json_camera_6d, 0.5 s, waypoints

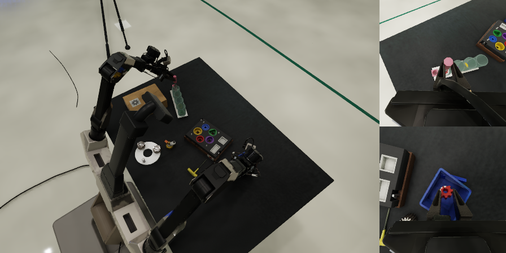R 277 176 1049, 30 -3 95, 88 39 -27, 27. L -93 -291 1227, 84 32 45, -1 82 -57, 18. Camera 1038, -1 -55 -84
{"right": {"position": [0.277, 0.176, 1.049], "rotation": [0.363, -0.921, -0.144, 0.881, 0.389, -0.270], "gripper": 0.027}, "left": {"position": [-0.093, -0.291, 1.227], "rotation": [0.548, -0.471, -0.692, -0.007, 0.824, -0.566], "gripper": 0.018}}

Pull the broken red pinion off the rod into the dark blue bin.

{"right": {"position": [0.274, 0.195, 1.072], "rotation": [0.361, -0.921, -0.148, 0.880, 0.388, -0.272], "gripper": 0.040}, "left": {"position": [-0.093, -0.286, 1.235], "rotation": [0.546, -0.464, -0.698, -0.011, 0.829, -0.559], "gripper": 0.000}}
